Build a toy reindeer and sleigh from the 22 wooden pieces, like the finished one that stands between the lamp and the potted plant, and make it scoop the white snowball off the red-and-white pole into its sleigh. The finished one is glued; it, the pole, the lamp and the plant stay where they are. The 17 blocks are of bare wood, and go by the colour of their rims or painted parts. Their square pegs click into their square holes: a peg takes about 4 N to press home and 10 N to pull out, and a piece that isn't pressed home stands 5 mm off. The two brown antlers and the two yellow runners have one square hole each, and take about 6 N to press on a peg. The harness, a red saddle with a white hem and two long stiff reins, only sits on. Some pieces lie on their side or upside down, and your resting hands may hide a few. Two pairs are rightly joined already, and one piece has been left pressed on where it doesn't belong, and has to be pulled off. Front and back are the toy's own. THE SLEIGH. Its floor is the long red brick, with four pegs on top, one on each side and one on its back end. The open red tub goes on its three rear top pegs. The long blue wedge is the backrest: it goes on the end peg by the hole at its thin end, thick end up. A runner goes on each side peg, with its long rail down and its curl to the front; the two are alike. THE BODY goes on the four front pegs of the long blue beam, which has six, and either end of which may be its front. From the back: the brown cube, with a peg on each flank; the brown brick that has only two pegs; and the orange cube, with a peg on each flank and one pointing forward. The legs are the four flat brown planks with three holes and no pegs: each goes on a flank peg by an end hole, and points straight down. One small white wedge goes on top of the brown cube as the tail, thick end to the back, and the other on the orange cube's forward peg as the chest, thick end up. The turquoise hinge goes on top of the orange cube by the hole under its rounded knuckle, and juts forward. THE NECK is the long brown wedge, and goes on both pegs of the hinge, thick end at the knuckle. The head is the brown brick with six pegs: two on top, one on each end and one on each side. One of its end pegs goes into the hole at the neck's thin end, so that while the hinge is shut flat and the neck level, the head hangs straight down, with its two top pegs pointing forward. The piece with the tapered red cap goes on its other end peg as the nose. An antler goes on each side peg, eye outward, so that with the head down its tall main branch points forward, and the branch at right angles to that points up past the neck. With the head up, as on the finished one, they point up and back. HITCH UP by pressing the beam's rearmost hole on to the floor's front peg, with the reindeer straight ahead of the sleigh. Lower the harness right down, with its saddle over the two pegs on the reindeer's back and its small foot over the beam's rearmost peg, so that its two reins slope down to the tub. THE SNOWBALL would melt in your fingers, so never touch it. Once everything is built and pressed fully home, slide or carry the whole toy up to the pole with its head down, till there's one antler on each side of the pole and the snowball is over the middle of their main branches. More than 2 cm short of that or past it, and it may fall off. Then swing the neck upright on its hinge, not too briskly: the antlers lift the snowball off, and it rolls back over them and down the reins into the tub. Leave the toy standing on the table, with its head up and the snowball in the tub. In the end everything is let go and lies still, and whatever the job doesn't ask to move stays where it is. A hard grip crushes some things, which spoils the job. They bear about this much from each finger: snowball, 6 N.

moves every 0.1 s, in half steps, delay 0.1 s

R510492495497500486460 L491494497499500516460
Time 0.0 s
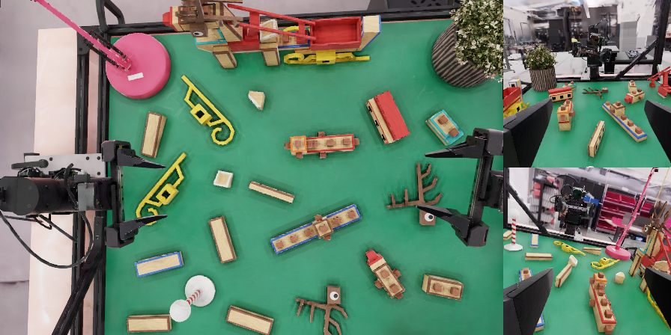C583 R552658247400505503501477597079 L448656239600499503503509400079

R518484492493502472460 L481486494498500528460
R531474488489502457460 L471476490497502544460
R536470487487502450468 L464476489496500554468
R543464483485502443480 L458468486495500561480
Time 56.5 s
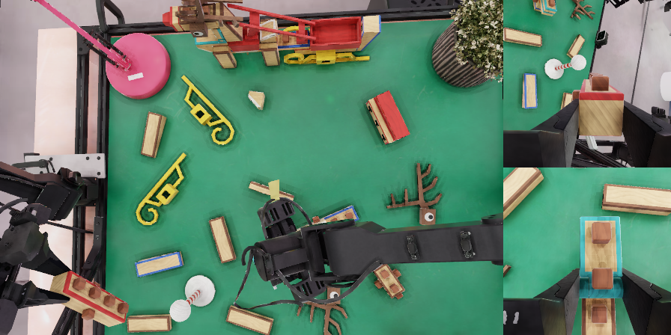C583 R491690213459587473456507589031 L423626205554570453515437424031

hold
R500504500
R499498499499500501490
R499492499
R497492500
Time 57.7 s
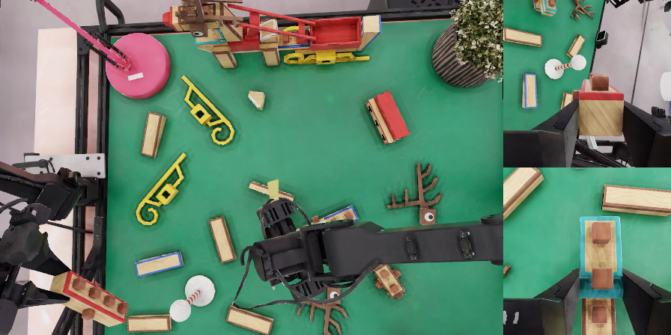C583 R491689213459587473456507589031 L423626205554570453515437424031

hold
hold
R500500500500500500514
R500500500500500500514
R500500500500500500511
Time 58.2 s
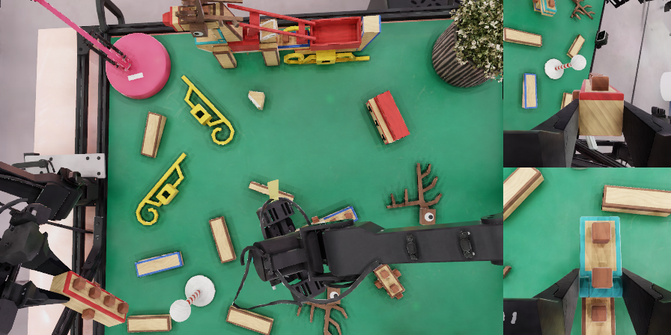C583 R491689213459587473456507589037 L423626205554570453515437424031

hold
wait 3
R512478505 L527506495501494496490
R524454512 L555510491504490493490
R513422504480504504500 L586522490508482488490
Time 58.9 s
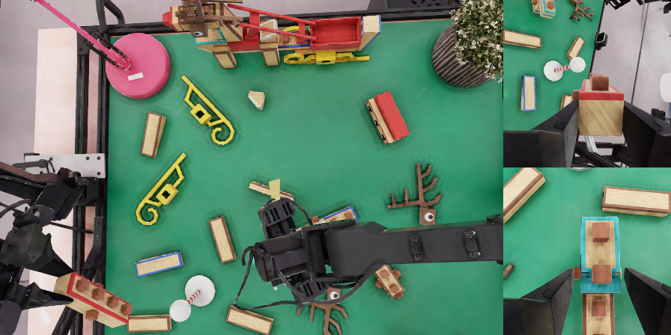C583 R493685214459587472456508590043 L428627204557569455516437424031

R494404495459510506500 L604528491511478485490
R477390487442512506500 L616538493512476484490
R468388484438512505500 L620542497512474484490
R471398484444506505500 L606546503512474487490
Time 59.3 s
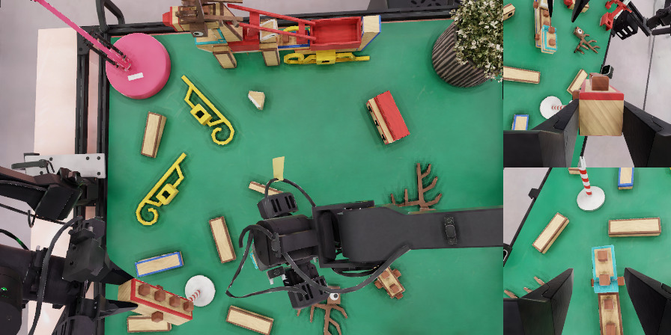C583 R490667213453574452462532587043 L448634202567567469522441422031

R475408485448504503500 L591540508512476487490
R475440477462500503500 L570538510510482490490
R471468473475500501500 L556532511508484491490
R481492482487500499500 L530518506504492496490
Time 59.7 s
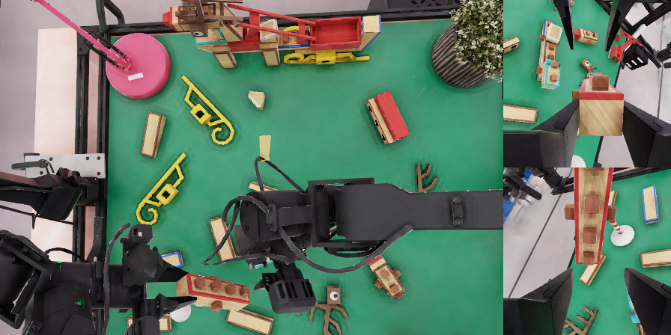C583 R484652209450555433464557574043 L466642203576563484529445422031

R494498495 L509506503
hold
hold
hold
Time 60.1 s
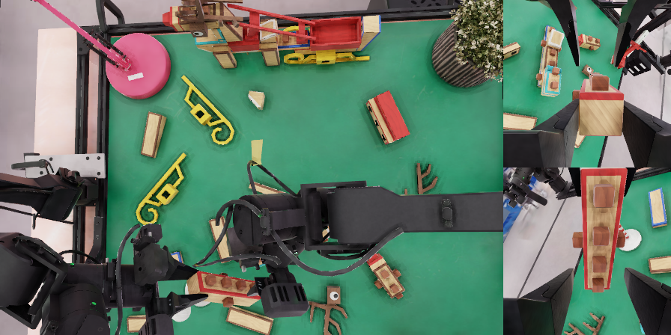C583 R483651208450552431465560572043 L468644203577562487530446422031

hold
R491512489
R481520482500502503500
R478526474
R478526474
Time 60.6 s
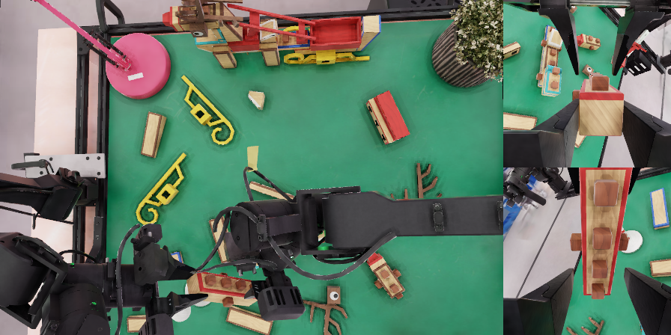C583 R481654206449552431464559572043 L468644203577562487530446422031

R481518479
R485514484
R493506490
R496504496
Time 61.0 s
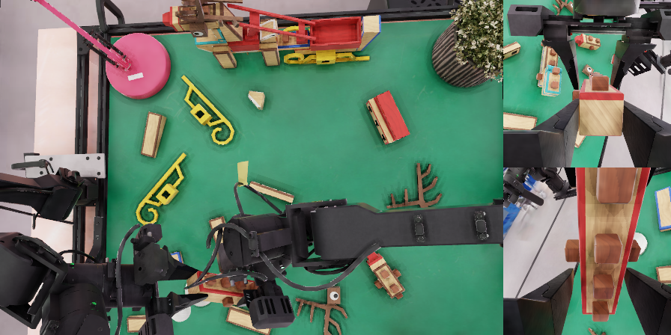C583 R477658202449552432464559572043 L468644203577562487530446422031

R497500497500500500473
R499502499500500500473
R499500499500500500483
R500500500500500500486
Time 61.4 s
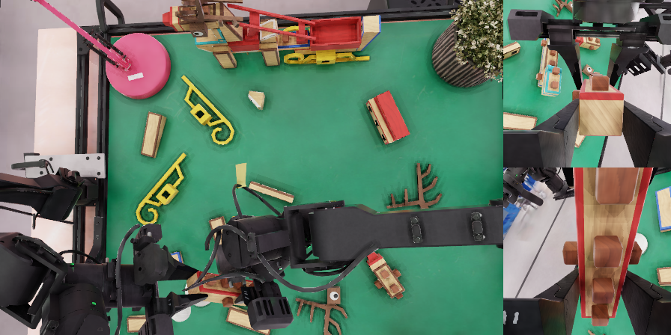C583 R477658201449552432464559572031 L468644203577562487530446422031

R500500500500500500486
R500502500500500500486
hold
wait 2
L501498499500500500514
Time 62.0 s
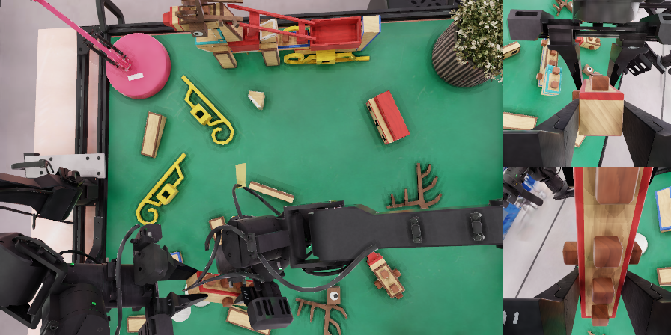C583 R477658201449552432464559572031 L468644203577562487530446422031

L501500501500500500514
L501500501501500499511
hold
hold
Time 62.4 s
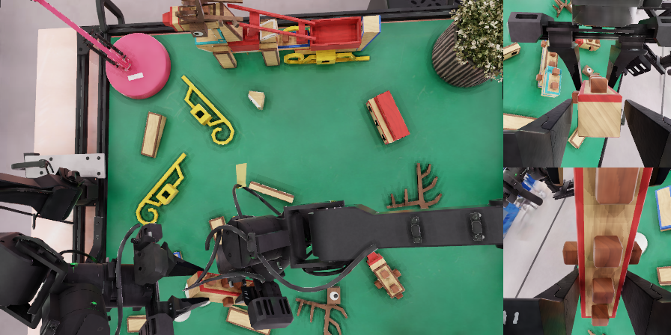C583 R477658201449552432464559572031 L468644203578562487530446422043

hold
hold
L482484502
L462470506
L437460507492508500500
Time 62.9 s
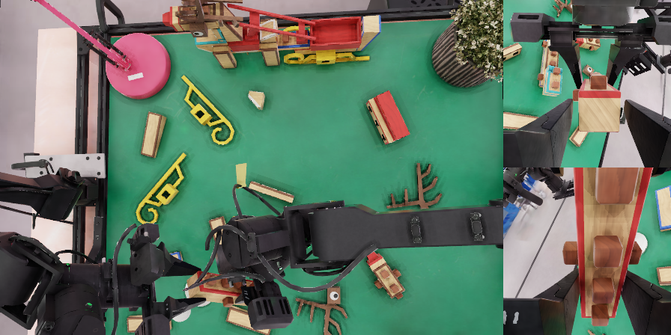C583 R477658201449552432464559572031 L466642204577562487530446421043

L422460507483518503500
R501516523501508487490 L418468503479526502500
R502534545503516476490 L421474497479528502500
R508550573507528463490 L435484497483524501500
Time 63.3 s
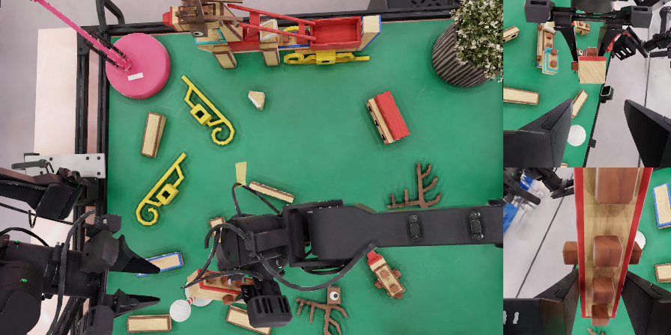C583 R477660204450555433469561573031 L451634205574561471521438424043

R515560587508534456490 L446488496484520499500
R528564597508538450490 L470494497491510497500
R536566602508538447490 L490496499
R549564600508538447490
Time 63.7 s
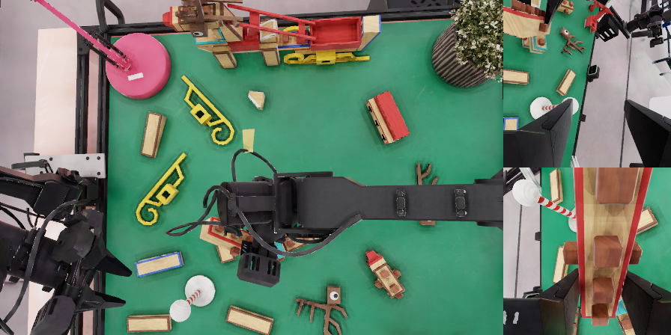C583 R481671221456574449507560580031 L441632204570557458512431428043

R559560596509538446490
R569556594509538446490
R577552591511538447490
R582548585511534447490
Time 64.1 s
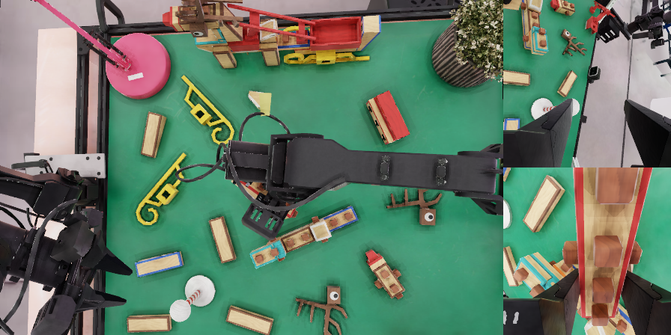C583 R493683241475590464547544577031 L442632205571557458513432428043

R586546578511532447490
R582544562508528453490
R574544550507522460490
R553544531505514472490
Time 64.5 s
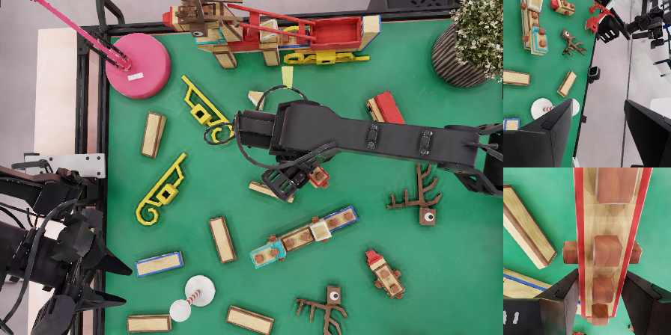C583 R509691255501596474573518566031 L442632205571557458513432428043

R539544517502508480490
R517526505500504492490
R506508503
hold
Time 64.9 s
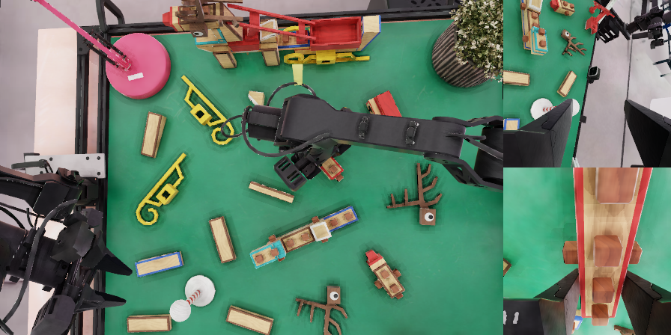C583 R516698258510596475578508562031 L442632205571557458513432428043

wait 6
R500504500
R501508499
R501512499
R501510499499498501490
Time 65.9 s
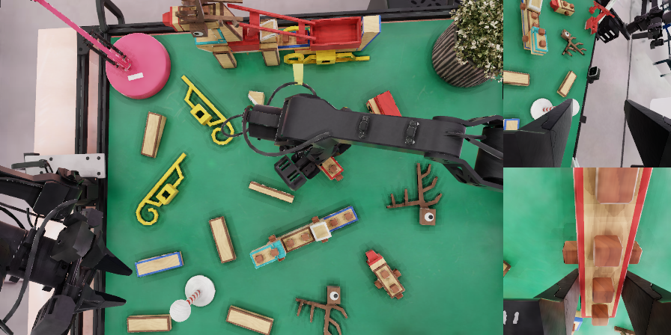C583 R516699258510596475578508562031 L442632205571557458513432428044

R501510499
R503512500
R501508499
R500508500
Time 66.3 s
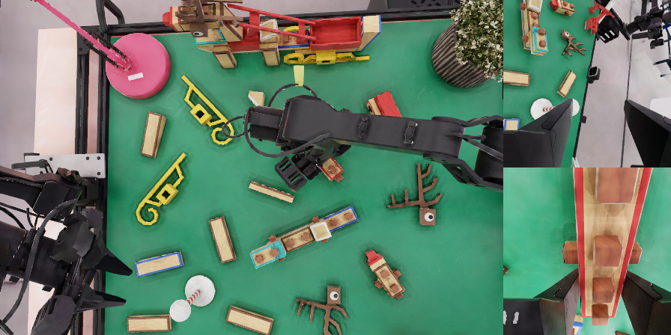C583 R516701258509596474578509562031 L442632205571557458513432428044

R500510500
R501508501
R500506500
R503504500
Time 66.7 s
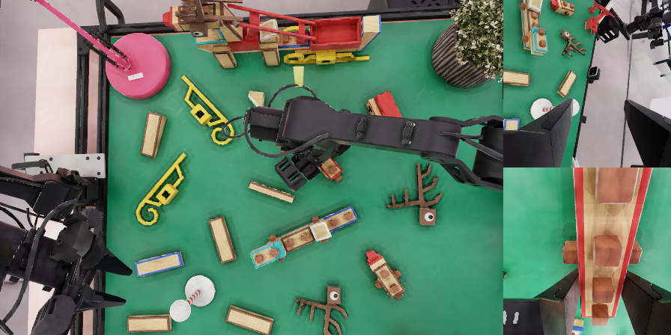C583 R516702258509596474578509562031 L442632205571557458513432428044

R503504500
R503504500
hold
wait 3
R500500500500500500515
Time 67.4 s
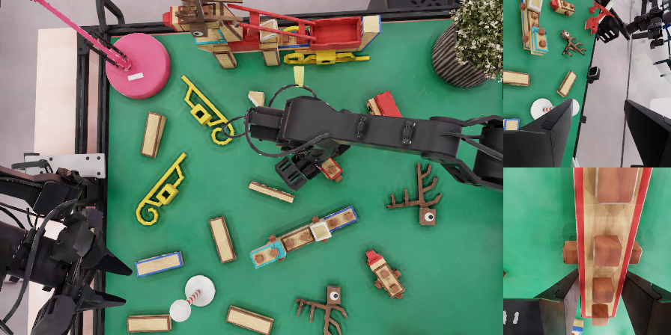C583 R516702258509596474578509562031 L442632205571557458513432428044

R503500500501500499515
R500500500500500500512
hold
hold
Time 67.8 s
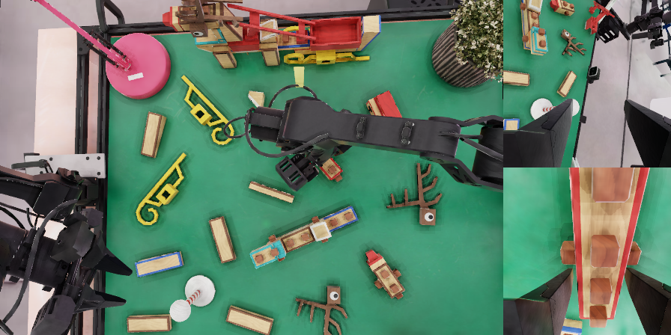C583 R516702258510596474578509563045 L442632205571557458513432428044

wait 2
R497484503
R495468506
R499452518501502501500
R505446530503504500500
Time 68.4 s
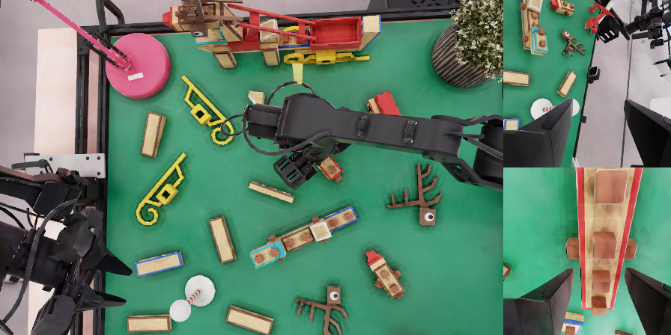C583 R515697260509596474578509562045 L442632205571557458513432428044

R516448545506508503515
R526454554509512505515
R538462559510514507509
R543466559512514508500
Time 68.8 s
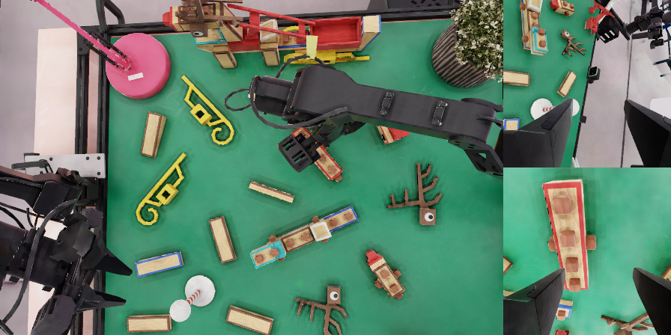C583 R519688268505597478581509558059 L442632205571557458513432428044

R560466567514518508500
R575464575517520508500
R588470576520524508500
R593478570520524508500
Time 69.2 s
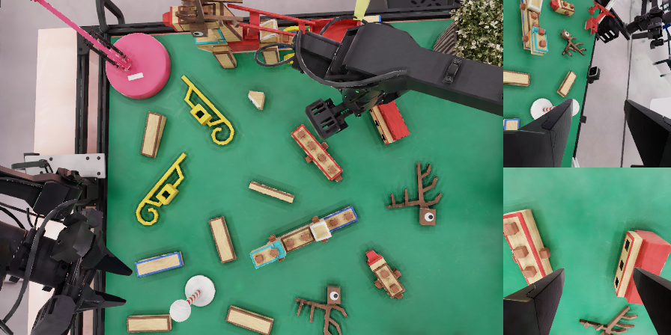C583 R532681282497599488587508548059 L442632205571557458513432428044

R562522544512516505500
R529560519504508501500
R506570503
R501560501
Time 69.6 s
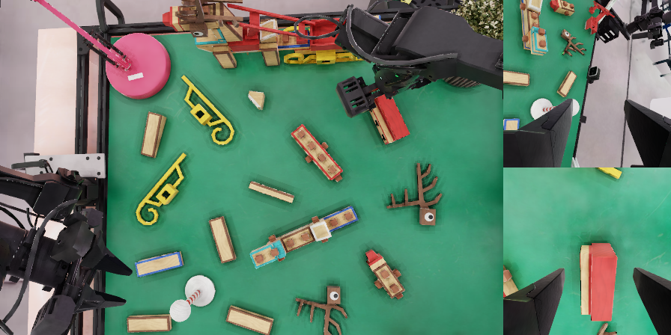C583 R542686290494600496591507540059 L442632205571557458513432428044

R501532501
R500512500
hold
hold
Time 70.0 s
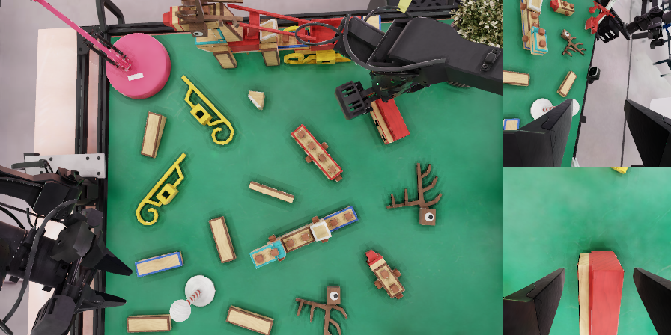C583 R542692290493600496591508540059 L442632205571557458513432428044

hold
hold
R501516501
R501532501
R501540501
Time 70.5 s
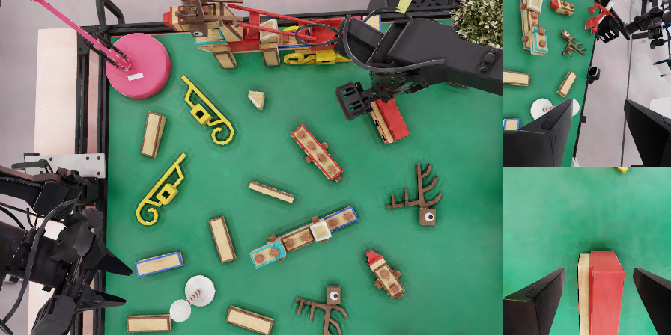C583 R542693290493600496591508540059 L442632205571557458513432428044

R500540500
R500532500
R500524500
R500514500
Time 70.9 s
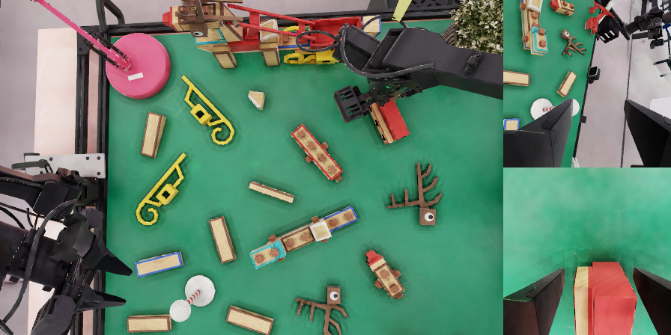C583 R542700290493600496592508540059 L442632205571557458513432428044

R501508499
R501504499501500501467
R500502500501500501467
R500502500500500500479
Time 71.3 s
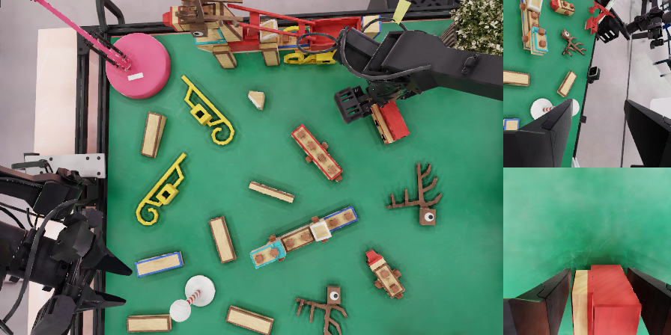C583 R542702290493600496592508540045 L442632205571557458513432428044

R500500500500500500486
R500500500500500500486
R500500500500500500486
hold
R494476497499506501490 L517508508517500502500
R488452492497512503490 L533516514533498503500
R464448474492534509490 L549522527550498502500
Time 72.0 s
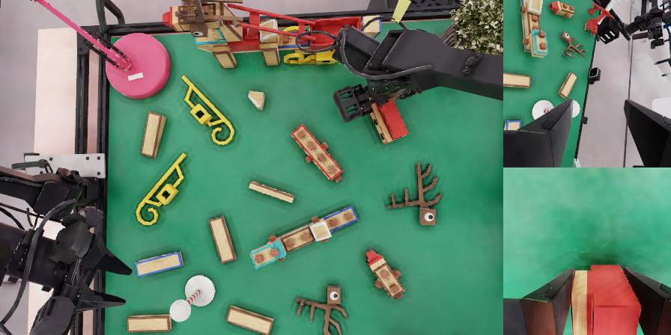C583 R542699290492600497592508537042 L443631205571559461512436424044

R442460457486552515490 L559530530561498505500
R431466444481566515490 L564532534570502510525
R433468440476568514490 L564534537573504513525
R435468434474568511490 L561532537573508513514
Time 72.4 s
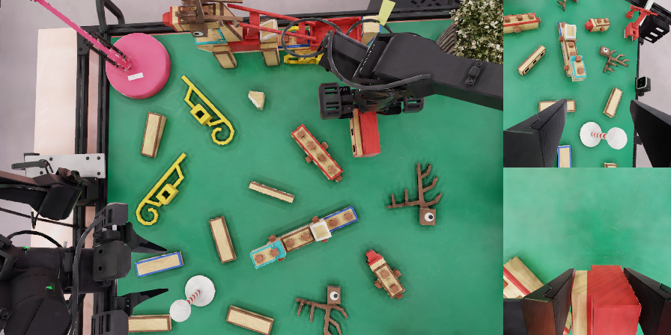C583 R531691281483598492598518501042 L455640211567574490514474404060

R438468432471568508490 L558530535573510516500
R439466430469568504490 L556528533571512520500
R444466428465566500490 L555528532570514521500
R446466426463564496490 L552528529569516523500
